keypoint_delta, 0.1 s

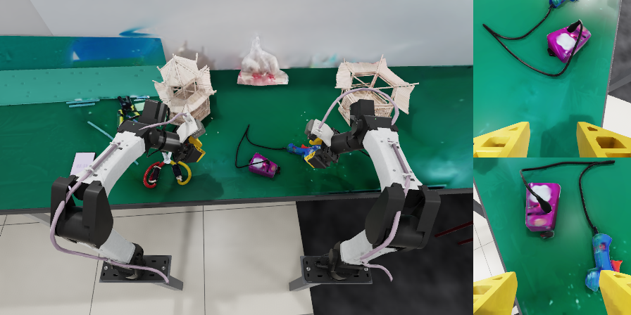R 235 761 441, -62 76 22, 35 1 94, 59. L -115 767 449, 74 65 16, 36 -18 -92, 33. Camera 929, 0 88 48, 100 0 0

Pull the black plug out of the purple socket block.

R486514516499493482471487481 L527510520506486478527481474
